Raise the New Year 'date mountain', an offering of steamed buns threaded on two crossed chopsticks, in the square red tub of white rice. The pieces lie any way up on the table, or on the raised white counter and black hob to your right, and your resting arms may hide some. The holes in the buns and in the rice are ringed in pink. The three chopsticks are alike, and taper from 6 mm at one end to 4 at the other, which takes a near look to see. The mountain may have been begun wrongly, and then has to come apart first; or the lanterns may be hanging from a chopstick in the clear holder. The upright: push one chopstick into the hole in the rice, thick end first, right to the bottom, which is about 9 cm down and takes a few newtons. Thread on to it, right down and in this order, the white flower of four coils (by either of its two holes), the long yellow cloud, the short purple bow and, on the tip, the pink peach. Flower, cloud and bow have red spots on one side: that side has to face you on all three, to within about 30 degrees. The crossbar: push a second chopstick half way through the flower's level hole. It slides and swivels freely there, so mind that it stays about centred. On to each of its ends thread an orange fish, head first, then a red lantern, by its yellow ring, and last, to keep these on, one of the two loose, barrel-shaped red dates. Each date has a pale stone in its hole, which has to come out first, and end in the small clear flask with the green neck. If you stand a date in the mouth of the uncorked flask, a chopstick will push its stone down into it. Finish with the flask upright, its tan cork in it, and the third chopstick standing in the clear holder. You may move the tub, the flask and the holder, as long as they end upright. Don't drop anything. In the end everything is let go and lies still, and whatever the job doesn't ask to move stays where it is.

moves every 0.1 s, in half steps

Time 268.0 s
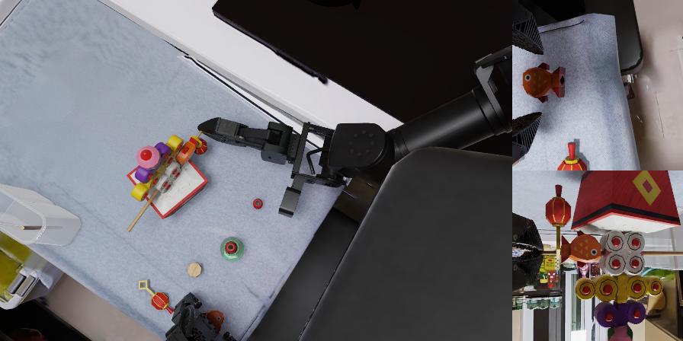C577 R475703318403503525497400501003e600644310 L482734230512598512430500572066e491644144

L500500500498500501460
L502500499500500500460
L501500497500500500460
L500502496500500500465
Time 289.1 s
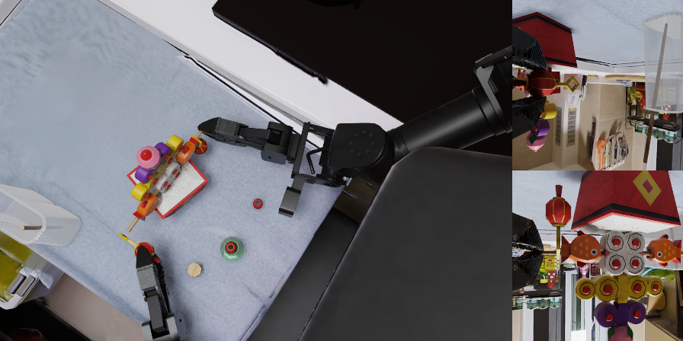C577 R475703318403503525497400501003e600644310 L453703264472499596499400499029e511650149

L508498509
L507500508
L509500507
L507500508
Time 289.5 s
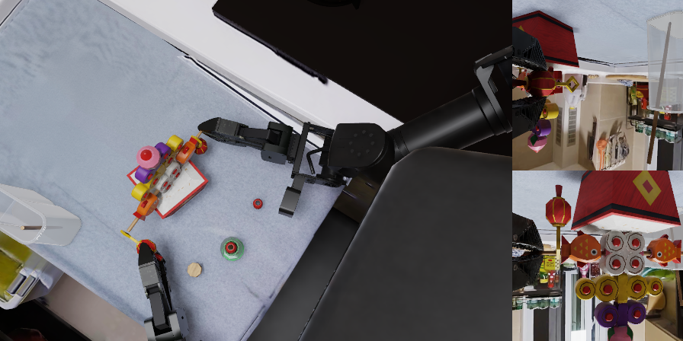C577 R475703318403503525497400501003e600644310 L454703265472499596499400499029e511650150

L507500508
L507500508
L506500506
L508500509
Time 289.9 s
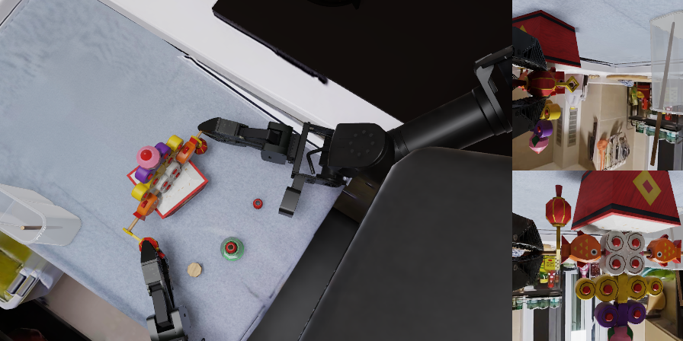C577 R475703318403503525497400501003e600644310 L455703266472499596499400499029e512650150

L508500514
L508498514
L508498514
L508498514
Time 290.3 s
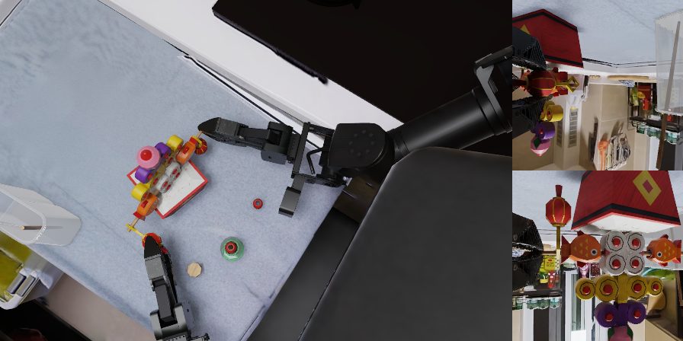C577 R475703318403503525497400501003e600644310 L456704268472499596499400499029e513651151

L510498513
L508498514
L509498515
L508498514
